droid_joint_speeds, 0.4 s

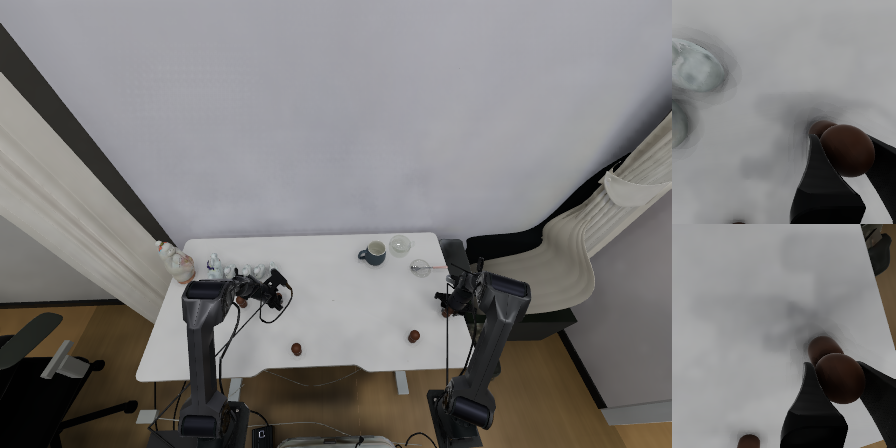R joints -25 132 -65 2 28 4, 321 -444 45, -2 1 -100, -49 -87 0, 35. L joints -3 134 -65 -50 16 90, 400 217 41, 22 -25 -94, -74 -67 1, 34. Camera -54 11 1057, 63 -3 -78, -5 -100 1

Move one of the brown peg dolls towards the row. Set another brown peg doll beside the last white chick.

[0.02, -0.15, 0.04, 0.01, 0.08, 0.01, 1.00, 0.01, -0.12, 0.03, 0.20, 0.07, -0.21, 1.00]
